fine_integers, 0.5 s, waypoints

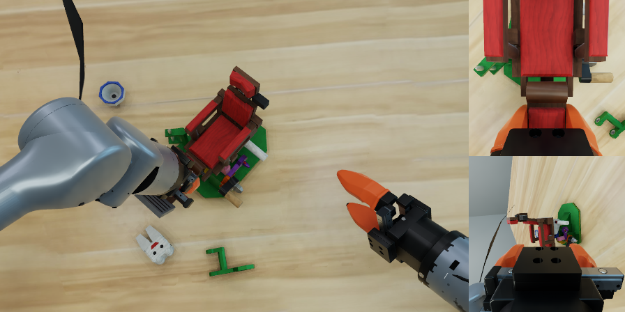R 236 -151 244, 69 49 -54, -44 -31 -84, 63. L 309 69 123, 18 -17 -97, -71 -70 0, 36. Camera 138 1 756, 30 -2 -95, -8 -100 0
23614,-15125,24401,-19491,10111,-5487,6326,30915,6882,12296,27940,-11705,3536,3563

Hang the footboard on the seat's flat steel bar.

23619,-15122,24409,-19499,10110,-5482,6358,30895,6834,11400,27943,-11708,3539,2227
